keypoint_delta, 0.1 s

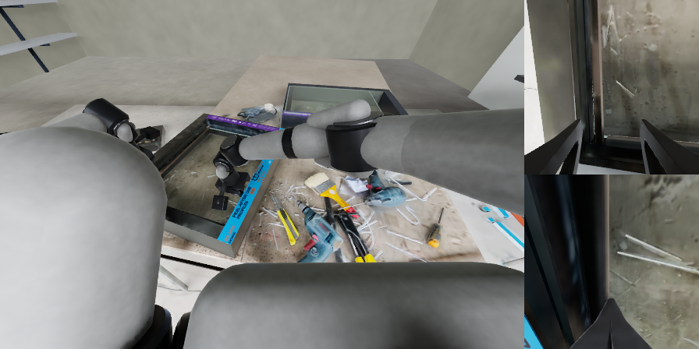R -73 523 415, 28 96 8, -91 24 33, 0. L -400 433 455, -11 95 28, 92 21 -34, 44. Base. Camera 588, 0 71 70, 100 0 0

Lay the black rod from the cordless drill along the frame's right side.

R503497499498500502498500502 L500500500504501498496499501 B500500500
